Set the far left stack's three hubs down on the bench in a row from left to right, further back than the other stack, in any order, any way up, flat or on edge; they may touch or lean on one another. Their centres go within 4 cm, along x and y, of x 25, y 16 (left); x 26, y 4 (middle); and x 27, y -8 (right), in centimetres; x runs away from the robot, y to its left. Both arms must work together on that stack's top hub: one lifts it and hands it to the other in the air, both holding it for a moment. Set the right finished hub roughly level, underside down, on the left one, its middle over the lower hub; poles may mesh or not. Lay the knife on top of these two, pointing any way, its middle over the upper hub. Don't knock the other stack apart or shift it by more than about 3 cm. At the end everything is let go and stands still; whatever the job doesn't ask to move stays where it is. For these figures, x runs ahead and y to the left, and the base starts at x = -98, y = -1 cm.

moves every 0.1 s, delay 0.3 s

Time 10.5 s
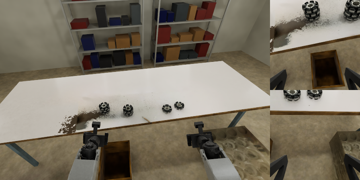C540 R586687364509562578599483502089e579655213 L436682364489559580599516501089e448654212 E500542

B520501500
B520502500
B519502500
B519502500
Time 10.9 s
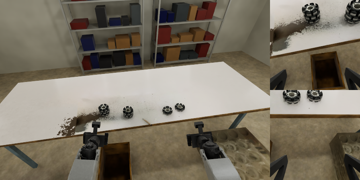C540 R587689363510562577599483500089e577656212 L437684366491559581599516500089e446656213 E500542

B519502500
B520501500
B520501500
B520501500
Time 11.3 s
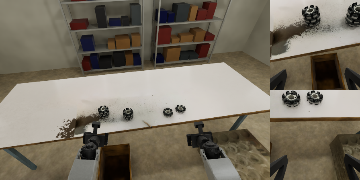C540 R588687365510562577599483501089e578654215 L438681368490559581599516500089e448654215 E500542

B520501500
B519502500
B519502500
B519502500
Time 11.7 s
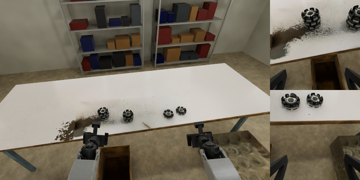C540 R588688364510562577599483501089e579655213 L438683366490559581599516500089e448655214 E500542

B520502500
B520501500
B520501500
B520501500
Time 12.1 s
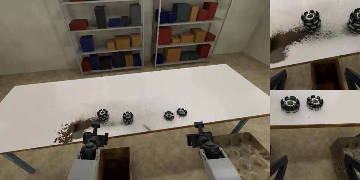C541 R587690363509562578599483501089e579657212 L437685364490559580599516501089e448657212 E500542

B520502500
B520502500
B520502500
B519502500
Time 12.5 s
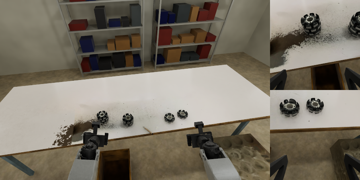C540 R584690365509562578599483501089e576657215 L434685367490559580599516501089e445657214 E500542

B519501500
B519501500
B520501500
B520501500
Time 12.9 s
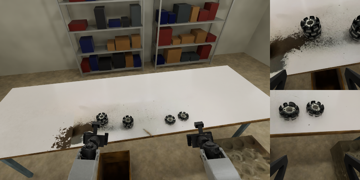C541 R588688363510562578599483501089e579656213 L438683365490559580599516500089e448656213 E500542

B520502500
B520502500
B520502500
B520502500
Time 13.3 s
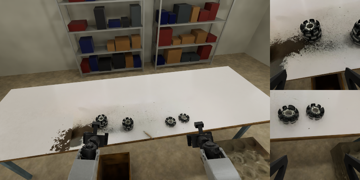C540 R586688364509562578599483502089e578656213 L437683365490559580599516501089e448656213 E500542

B519501500
B519501500
B519501500
B519502500
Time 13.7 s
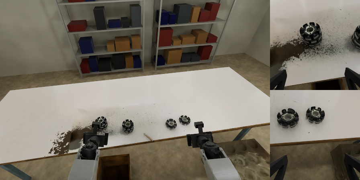C541 R587690364510562578599483501089e578658213 L437685366490559580599516500089e448657213 E500542

B520502500
B520502500
B520502500
B520501500
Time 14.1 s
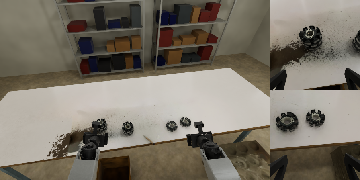C540 R589689362510562577599483501089e580656211 L439684365490559581599516500089e449656212 E500542

B520501500
B520501500
B520501500
B520502500
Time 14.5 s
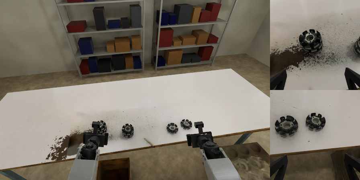C540 R589687364509562578599483502089e581654213 L439682364489559580599516501089e451654212 E500542

B519502500
B519502500
B519502500
B520501500
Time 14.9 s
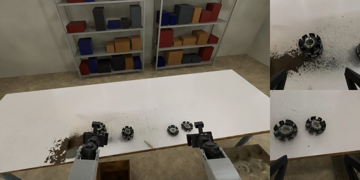C541 R589687358510562578599483501089e580654208 L439682360490559580599516500089e450654208 E500542

B520501500
B520501500
B520502500
B520502500
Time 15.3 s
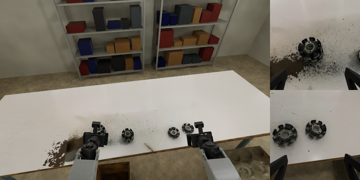C540 R588685362510562577599483500089e578653211 L439680365491559581599516499089e447653212 E500542

B519502500
B519502500
B519501500
B520501500
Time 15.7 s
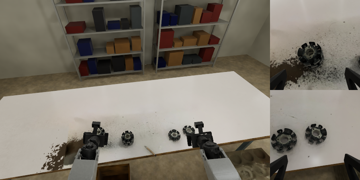C540 R589689363510562578599483501089e580657213 L439684366490559580599516500089e449657213 E500542

B520501500
B520501500
B520502500
B520502500
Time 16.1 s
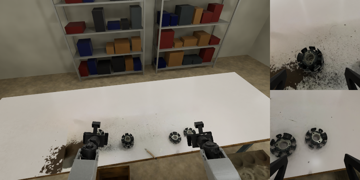C540 R589690364510562577599483501089e579657213 L439685366490559581599516500089e449657214 E500542

B520502500
B520502500
B519501500
B519501500
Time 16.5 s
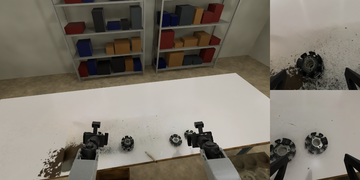C541 R587692362510562578599483501089e578660211 L437687364490559580599516500089e447659211 E500542

B519501500
B520502500
B520502500
B520502500
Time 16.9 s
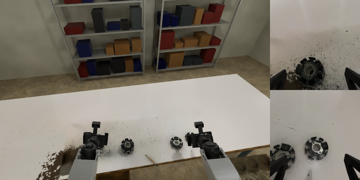C541 R587689360510562577599483500089e577657209 L437684363491559581599516499089e446656211 E500542

B515501500
B510501500
B505501500
hold
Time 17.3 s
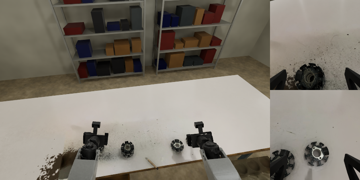C541 R584691363510562577599483501089e574659212 L434686366490559581599516500089e443659212 E500542

hold
hold
L497504502497507503460
L495507504493513506460
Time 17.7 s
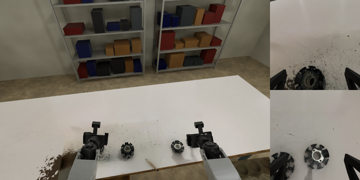C540 R589693366510562577599483501089e580660215 L439688368490559580599516500089e448660216 E500542

L487506505491519511471
L485501507491521512491
L485501506490523513500e429476524
L485502506488525514500e428470529
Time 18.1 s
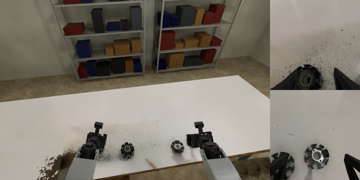C540 R589693366510562577599483501089e580660215 L441691368500565576596520483045e438658218 E500542

L487504505487527514500e429465534
L484503506486528515500e431460539
L480502507486529516500e435456543
L479501508486529517500e441454546
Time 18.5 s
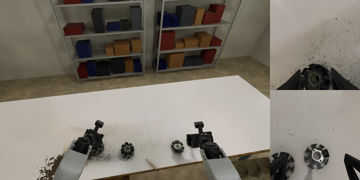C540 R589693366510562577599483501089e580660215 L440692369511573567586527456045e418650225 E500542

L478500509487529517500e450454547
L478499510487528516500e461457547
L479498510488528515500e472461546
L482499510488528515500e481466545
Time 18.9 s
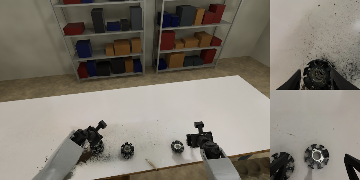C540 R589693366510562577599483501089e580660215 L439696369518585549562529427045e402639237 E500542

L484500509488528514500e489470544
L485500510487528514500e496473544
L487499510488527514500e502477543
L489499510488527514500e507480541
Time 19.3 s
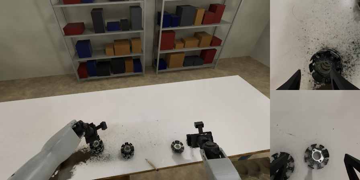C540 R589693366510562577599483501089e580660215 L435698369517594530531524408045e395629250 E500542

L491499510488526513500e511484539
L494500511489525512500
L501508511493518508500
L503517508496511504500
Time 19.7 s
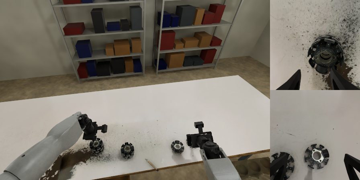C540 R589693366510562577599483501089e580660215 L430701369507599508494509401045e396623263 E500542

L501522502498505502500
L501522499
L501512500
L501505499
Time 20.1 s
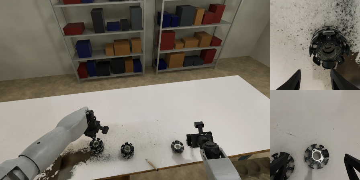C540 R589693366510562577599483501089e580660215 L430706372500600500475500403045e401621271 E500542

hold
hold
hold
L501508501499500500500
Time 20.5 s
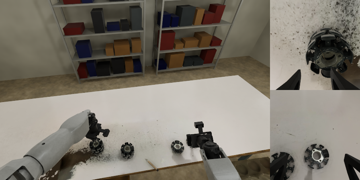C540 R589693366510562577599483501089e580660215 L431709372500600500475500403045e404623272 E500542

L503514502498500499500
L505517503
L506517502498500499500
L504515501
L502513502
L501509502
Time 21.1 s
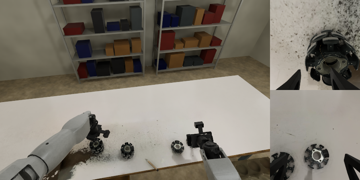C540 R589693366510562577599483501089e580660215 L431715372501600497476498403045e407624274 E500542

L501507502
L501503502
hold
L500500501501501500473
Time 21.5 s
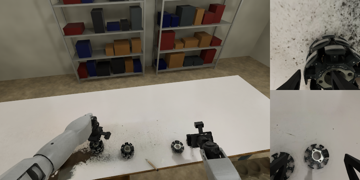C540 R589693366510562577599483501089e580660215 L432719372501600497476497403045e410625275 E500542

L501500501501501500473
L501499501501500500483
L501500502500500500483
L501500501500500500483
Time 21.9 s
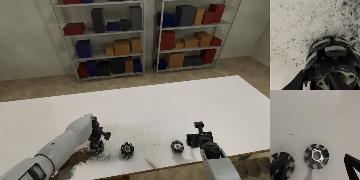C540 R589693366510562577599483501089e580660215 L431720372501600497475497403036e410626275 E500542

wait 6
R492499499500499501460 L501491501
R484499498501497501460 L500483501
R472499497503489504469 L500466500500500495490
R464499495504482508489 L498453500500498491490
R470500494505479509500 L503454500500497484490
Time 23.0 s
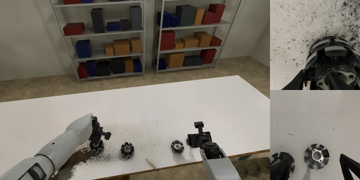C540 R587692366509562578599484502055e581660214 L433719372501600497474497403036e408625274 E500542

R481499495505480507500 L512464497500496478490
R481499496506479507500 L525478491499497475490
R477500496505478508500 L532489487498498476490
R476501496505478508500 L536493488498498475490
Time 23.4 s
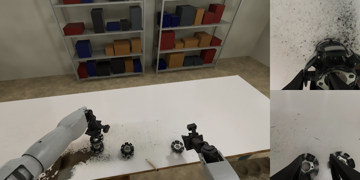C540 R572691364479555580596496529044e588659212 L437700374524597500480505402036e403623271 E500542

R477499497505478508500 L539493489498497475490
R477496499506478508500 L538493492499497474490
R477496500506479509500 L537493492500497474490
R478497500506479509500 L539495492499497474490
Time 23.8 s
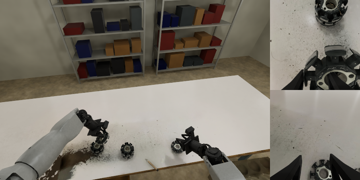C540 R560692361447545572581505558044e598657214 L451697370556583500487509401036e403627266 E500542

R477498500506478509500 L539497491499497475490
R477497501506479508500 L541497491499497474490
R477496502506479508500 L540496491499497474490
R476495501506479509500 L540495493499497474490
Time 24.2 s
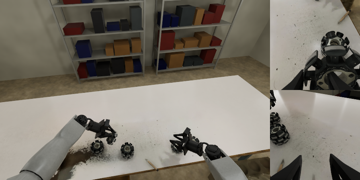C540 R548691359421530553558509581044e602655223 L466693369581559504496513401036e409633263 E500542

R476496502506479510500 L541495494500498474490
R475495503506479510500 L544494496500497474490
R470495502506479510500 L546494497500497475490
R467494503506480510500 L544496497500499483490
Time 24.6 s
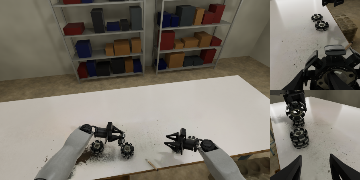C540 R539691357405516527529507596044e600653237 L481691367596526509506512401036e420641260 E500542

R464494503506480509500 L541498499500500491490
R462494503504487506500 L530495502501500496490
R462494504502495503500 L520495503
R471496502 L508495502
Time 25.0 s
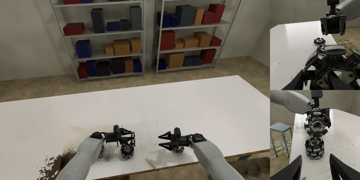C540 R527691354400503497498501600044e592651252 L498691366599504512511509401036e432646260 E500542

R480503496e498499502 L502495502
R491502498e504499501 L499494502
L499494502
R507499504 L499494502
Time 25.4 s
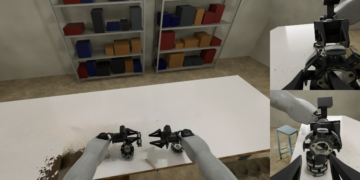C540 R514688356400499493493499600044e585650259 L503691366599503512512509401036e436647260 E500542

R505499503 L499494502
R502499502 L499495502
L499496501
L499498500
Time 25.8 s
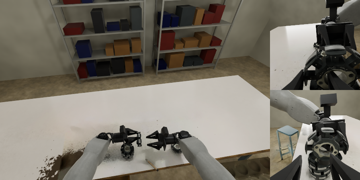C540 R513689355400500492492500600044e585650259 L503691366599503512512509401036e436647260 E500542

hold
hold
hold
hold
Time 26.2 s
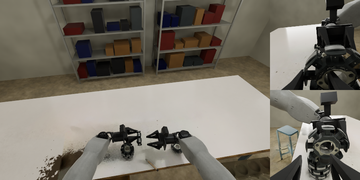C540 R513689355400500492492500600044e585650259 L503690367599502512512510401036e436647261 E500542

L508499502
L516497505
L524497505
L529496505
L527498503
L524500501
Re507498502 L518501501
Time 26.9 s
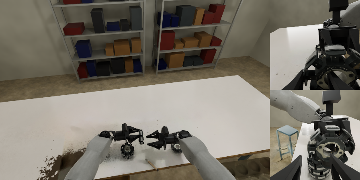C540 R513689355400500492492499600044e585649259 L509688369599501513513510401036e439647262 E500542

Re508498502 L513500501
L508501501
L505501500
R499501499500500500474 L503501500
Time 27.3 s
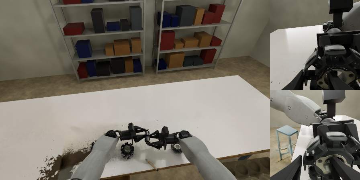C540 R514689355400500493493500600044e586649259 L516689369599502512512510401036e442647263 E500542

R499501498500500500474 L502501500
R499500499501500501482 L503501500
R498500499501500500483 L502502499
R499500499501500500483 L502501500
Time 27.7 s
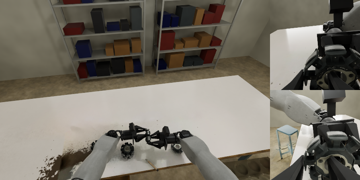C540 R515689355400500493493500600036e587649260 L517688369599501512512511401036e443647263 E500542

hold
hold
hold
hold
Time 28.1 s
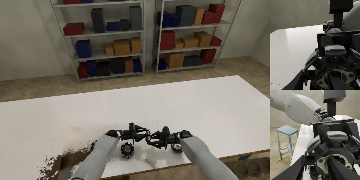C540 R515689355400500493493500600036e587649260 L517688369599502512512510401036e443647263 E500542

hold
hold
L500501500499500500514
L500501500499500500506
hold
L499500498
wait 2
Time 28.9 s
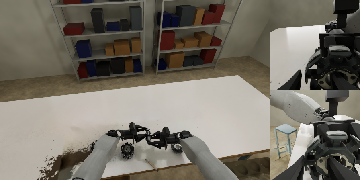C540 R515690355400501494494497600035e588649259 L517688369599501513513508401042e443647263 E500542

hold
R508500501 L491500499
R517500502 L483500498
R528505510500501493490 L468501495500500503500
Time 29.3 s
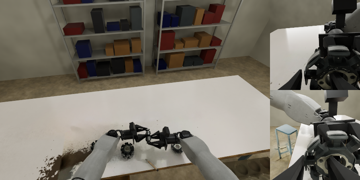C540 R515690355400500493493498600035e588649260 L517688369599501513513509401042e443647263 E500542

R536509519501502486490 L453503495499499506500
R535511526503503478490 L445506495496497515505
R526507530504504476490 L446511493494496522505
R517505529505503475490 L451509492495497525500
